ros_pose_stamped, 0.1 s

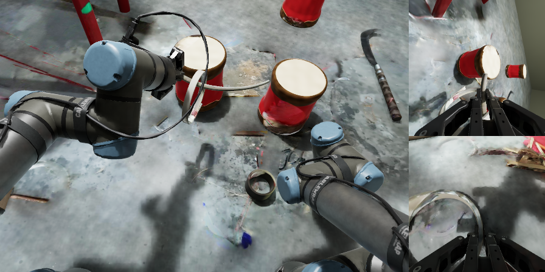R 245 -465 31, -32 -38 -87, -76 64 0, 12. L 502 24 332, 64 -31 -70, 54 -46 70, 13. Camera -2 -4 847, 52 -6 -85, -3 -100 5
right_pose: {position: {x: 0.2451, y: -0.4649, z: 0.0307}, orientation: {x: 0.408, y: -0.876, z: 0.109, w: 0.234}}
right_gripper: {position: 0.0121}
left_pose: {position: {x: 0.5018, y: 0.0242, z: 0.3319}, orientation: {x: 0.821, y: 0.419, z: 0.235, w: 0.308}}
left_gripper: {position: 0.0126}

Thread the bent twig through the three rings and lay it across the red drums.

right_pose: {position: {x: 0.2480, y: -0.4575, z: 0.0708}, orientation: {x: 0.413, y: -0.879, z: 0.097, w: 0.216}}
right_gripper: {position: 0.0000}
left_pose: {position: {x: 0.5018, y: 0.0242, z: 0.3318}, orientation: {x: 0.821, y: 0.419, z: 0.236, w: 0.308}}
left_gripper: {position: 0.0000}
